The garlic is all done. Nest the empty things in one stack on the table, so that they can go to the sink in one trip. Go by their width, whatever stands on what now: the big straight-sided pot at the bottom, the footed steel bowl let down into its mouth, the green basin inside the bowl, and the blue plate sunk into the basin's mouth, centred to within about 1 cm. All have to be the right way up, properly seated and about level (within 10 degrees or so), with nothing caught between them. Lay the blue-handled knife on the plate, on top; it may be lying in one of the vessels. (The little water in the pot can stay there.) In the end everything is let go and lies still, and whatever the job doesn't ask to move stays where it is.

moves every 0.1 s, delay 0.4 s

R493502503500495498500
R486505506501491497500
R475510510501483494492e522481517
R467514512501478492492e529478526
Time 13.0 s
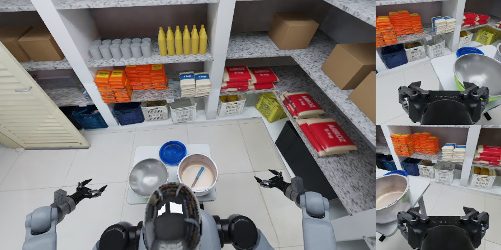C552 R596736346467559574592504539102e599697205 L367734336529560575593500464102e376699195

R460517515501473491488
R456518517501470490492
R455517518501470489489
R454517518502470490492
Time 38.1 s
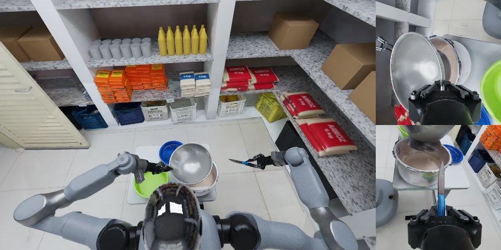C552 R583751367438574528516477596020e625691258 L472739352567572519431570481009e346677285

L502503504
L501498503
L502498502
L502498502
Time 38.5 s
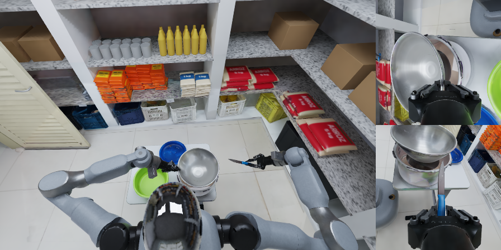C552 R583751367438574528516477596020e625691258 L480751355560579511422561486009e354675305

L502498501
L501498501
L501498501
hold
hold
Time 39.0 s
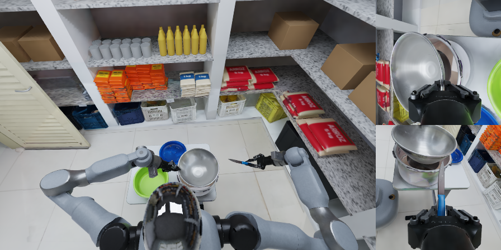C552 R583751367438574528516477596020e625691258 L480751356560579511422561486009e355675307

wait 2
L499511499499500501491
L497522499
L496530498498500502491
L497530498
L499523499
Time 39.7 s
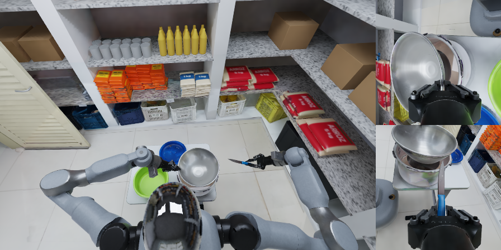C552 R583751367438574528516477596020e625691258 L481751356560579511422561486009e355676307

L499517499e504494505
L500507500500500500514e504489505
L499501501
L500499501500500501512
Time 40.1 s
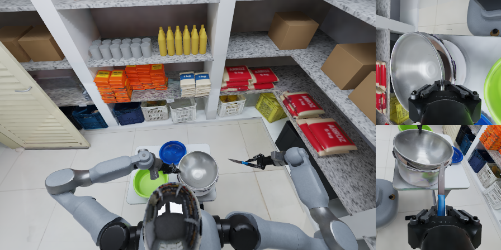C552 R583751367438574528516477596020e625691258 L480762356559580510421560485009e356678309

L500499499
hold
hold
hold
